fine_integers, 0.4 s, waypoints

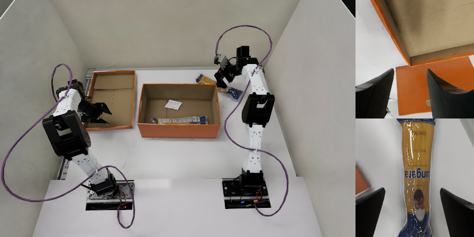R 578 -251 94, 42 55 -72, 84 -53 9, 84. L 333 353 96, 11 -19 -97, 98 -11 14, 50. Camera -165 4 933, 51 -1 -86, -2 -100 0
57782,-25108,9402,-23159,-13320,-9970,8413,33310,35328,9598,21924,19277,-621,4994

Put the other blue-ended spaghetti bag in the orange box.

57744,-25177,9439,-23138,-13308,-10010,8472,31409,37399,7769,21144,21777,-1660,4986
